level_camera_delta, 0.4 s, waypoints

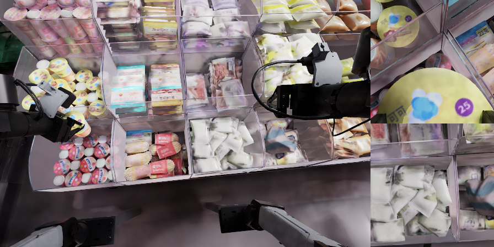R 272 349 213, -5 87 49, 100 2 6, 98. L -326 483 208, 19 88 44, 90 2 -44, 60. Camera 705, 4 92 40, 100 -4 0

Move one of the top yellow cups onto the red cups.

R500500500 L532640398496555498489
